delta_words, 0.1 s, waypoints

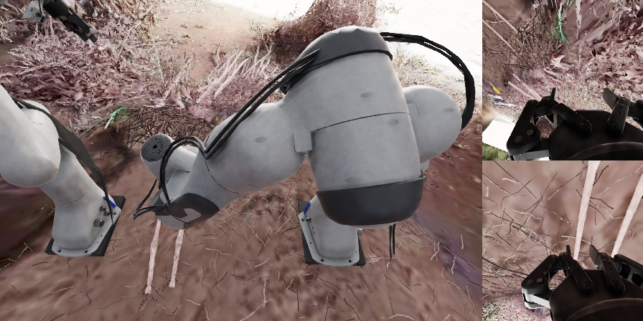R -188 719 480, -1 95 30, -100 0 -3, 41. L -567 426 965, 40 91 12, -73 23 65, 88. Camera 773, 0 76 65, 100 0 0

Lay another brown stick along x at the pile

R left 2 down 30 away 2 cw 1 close 1 L right 0 tipaway 0
